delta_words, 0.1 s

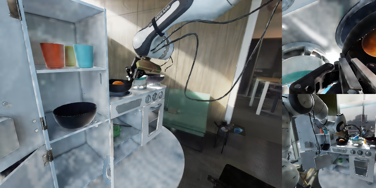R -54 127 742, -38 85 37, -86 -18 -47, 4. Camera 643, 1 27 96, 100 -4 0

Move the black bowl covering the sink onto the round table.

R right 34 up 46 near 23 tipnear 1 ccw 7 close 4
